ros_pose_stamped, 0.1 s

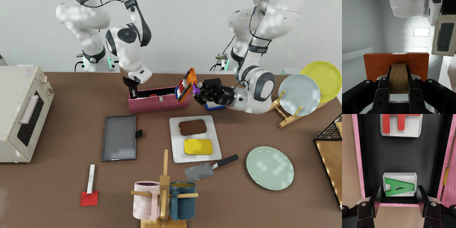R 338 -167 35, 0 -1 -100, 98 19 0, 54. L 479 73 261, 8 -92 38, 3 -38 -93, 25. Camera 1059 -28 894, -59 3 -81, 2 100 3
right_pose: {position: {x: 0.3383, y: -0.1667, z: 0.0348}, orientation: {x: 0.636, y: 0.771, z: -0.004, w: 0.006}}
right_gripper: {position: 0.0537}
left_pose: {position: {x: 0.4791, y: 0.0735, z: 0.2611}, orientation: {x: -0.026, y: 0.556, z: -0.830, w: 0.036}}
left_gripper: {position: 0.0248}

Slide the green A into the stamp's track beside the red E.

right_pose: {position: {x: 0.3385, y: -0.1608, z: 0.0288}, orientation: {x: 0.635, y: 0.772, z: -0.002, w: -0.001}}
left_pose: {position: {x: 0.4792, y: 0.0735, z: 0.2609}, orientation: {x: -0.026, y: 0.557, z: -0.829, w: 0.035}}
left_gripper: {position: 0.0002}
